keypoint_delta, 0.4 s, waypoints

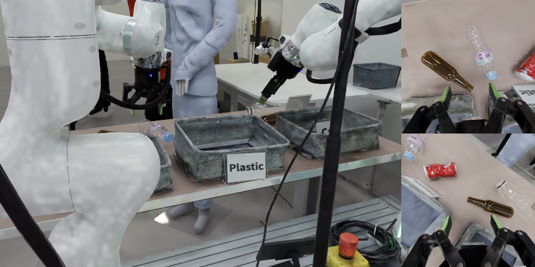R 215 291 1137, -38 83 41, 52 -17 83, 84. L -170 322 1062, -12 97 21, 94 4 33, 82. Camera 438, 0 34 94, 100 0 0

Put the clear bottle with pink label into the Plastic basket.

L508511601507503477551511419
